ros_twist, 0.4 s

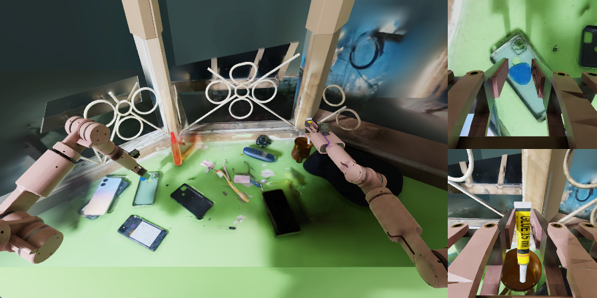R 803 -357 191, 99 6 -15, 6 -100 4, 20. L 632 324 66, 32 -22 -92, -56 -83 0, 31. Base. Camera 59 1 700, 75 0 -66, 1 -100 0

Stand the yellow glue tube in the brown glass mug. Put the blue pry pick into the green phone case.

right_twist: {linear: {x: 0.024, y: 0.000, z: -0.002}, angular: {x: 0.09, y: -0.12, z: -0.09}}
right_gripper: {position: 0.000}
left_twist: {linear: {x: 0.003, y: -0.004, z: -0.024}, angular: {x: 0.00, y: 0.01, z: 0.00}}
left_gripper: {position: 0.027}
cmd_vel: {linear: {x: 0.000, y: 0.000}, angular: {z: 0.000}}
